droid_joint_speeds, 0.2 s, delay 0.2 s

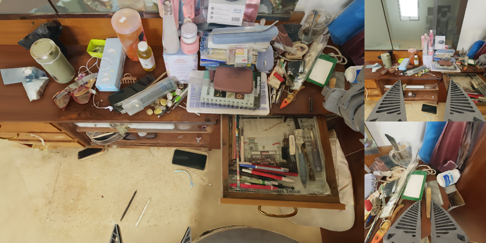R joints -20 22 12 -77 -6 -58 -25, 737 -206 101, 64 -21 -74, -33 -95 -2, 24. L joints 128 -4 -8 -164 -6 17 -5, 338 266 269, 93 2 -37, 2 -100 1, 119. Camera 370 192 717, 38 7 -92, 5 -100 -5

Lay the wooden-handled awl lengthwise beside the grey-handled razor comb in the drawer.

[-0.02, -0.02, 0.00, 0.07, 0.01, 0.09, 0.01, 0.78, 0.00, 0.00, 0.00, 0.00, 0.00, 0.00, 0.00, 0.01]
